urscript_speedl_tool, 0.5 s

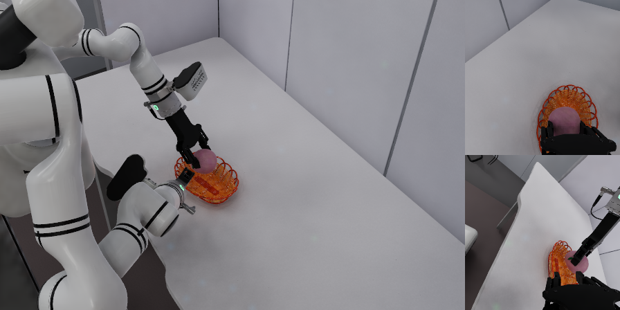R -108 901 817, 7 64 77, 56 -66 50, 34. L -74 925 929, 46 87 -19, -39 1 -92, 50. Camera 1013, 0 70 71, 100 0 0

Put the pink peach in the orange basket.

speedl(in_tool([0.000, 0.000, 0.000, 0.00, 0.00, 0.00]), a=5) # right
rq_move(115) # right
speedl(in_tool([-0.007, 0.019, 0.042, 0.00, 0.01, 0.00]), a=5) # left
rq_move(226) # left
